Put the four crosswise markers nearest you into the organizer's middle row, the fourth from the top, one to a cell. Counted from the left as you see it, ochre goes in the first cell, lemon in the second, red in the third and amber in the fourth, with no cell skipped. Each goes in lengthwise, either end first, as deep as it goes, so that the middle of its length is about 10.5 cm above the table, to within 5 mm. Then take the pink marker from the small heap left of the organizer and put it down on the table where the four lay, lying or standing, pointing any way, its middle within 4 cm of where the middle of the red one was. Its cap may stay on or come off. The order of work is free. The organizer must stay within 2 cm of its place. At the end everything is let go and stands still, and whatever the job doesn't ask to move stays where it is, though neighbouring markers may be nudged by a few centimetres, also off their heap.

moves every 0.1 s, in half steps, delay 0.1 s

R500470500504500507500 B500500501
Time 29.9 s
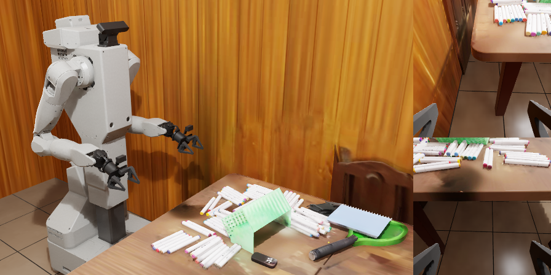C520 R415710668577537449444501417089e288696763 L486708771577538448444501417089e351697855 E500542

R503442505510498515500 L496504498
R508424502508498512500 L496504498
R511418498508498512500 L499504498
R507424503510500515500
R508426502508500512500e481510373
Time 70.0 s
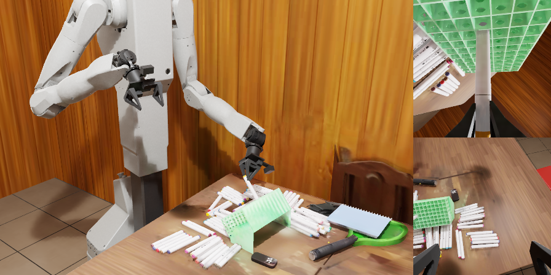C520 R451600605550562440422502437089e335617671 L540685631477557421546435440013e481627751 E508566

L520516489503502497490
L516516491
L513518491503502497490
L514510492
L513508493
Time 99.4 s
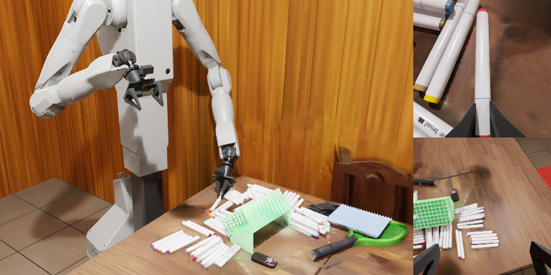C520 R451600605550562440422502437089e335617672 L513727673477572434406501534013e507615789 E508566

L492424518500486511490
L504428504494474517490
L509446497494468520490
L499458496494468522490
L496464496495468524490
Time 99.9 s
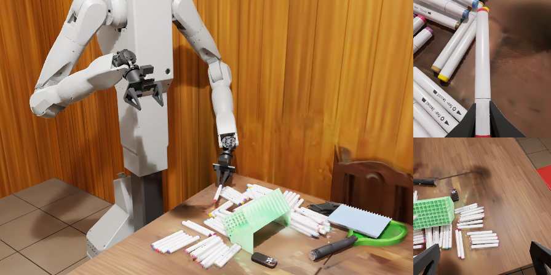C520 R451600605550562440422502438089e335617672 L514717678480571432402492519013e508611800 E508566

L495462491495468524490
L495458483494468522490
L497456479494468522490
L495454477493468525490
L498454477493468525490
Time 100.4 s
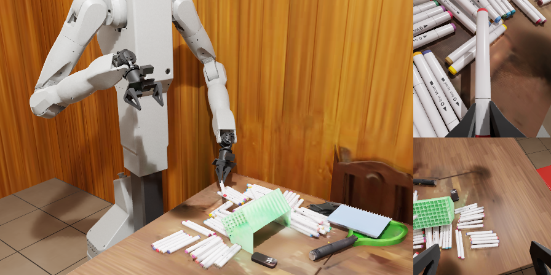C520 R451600605550562440422502438089e335617672 L515710679488567427405470488013e500611806 E508566

L498452474495470524490
L498450472495470524490
L500446467493470525490
L501446466495470527490
L503446468495470527490
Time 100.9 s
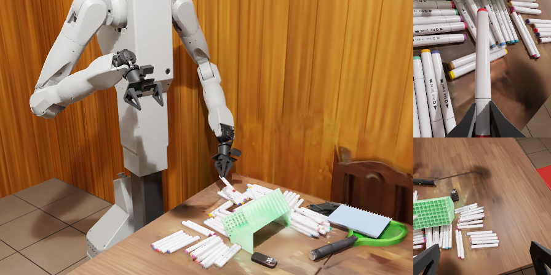C520 R451600605550562440422502438089e335617672 L517703677494566425421451463013e492613808 E508566

L506442465493470528490
L506442462493472528490
L506442462496472528490
L510440461495472530490e447520475
L511436457492472529490
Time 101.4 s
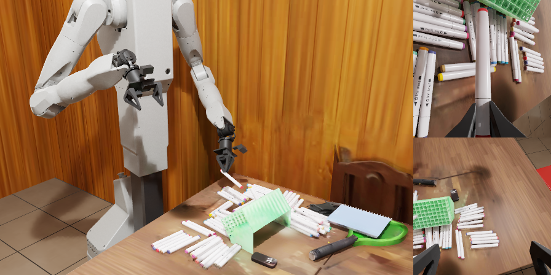C520 R451600605550562440422502438089e335617672 L519694672497566425447435446013e482617806 E508566

L510440458493474531490
L511440459495476532490
L518440458493476531490
L521440458493476531490
L521438455492478532490
